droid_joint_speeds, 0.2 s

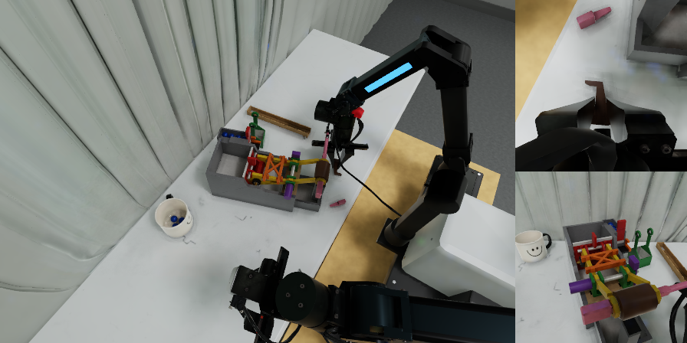R joints 5 118 63 -43 -20 69, 287 -151 36, -20 35 -91, 89 46 -2, 15. L joints 24 48 38 -25 8 3, 281 361 277, 78 23 -58, -29 96 -2, 44. Camera 192 420 874, 30 -42 -86, -83 -56 -1

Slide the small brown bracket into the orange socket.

[-0.42, -0.18, -0.11, 0.15, -0.28, -0.12, 1.00, -0.17, 0.66, 0.53, -0.44, 0.70, 0.41, 0.53]
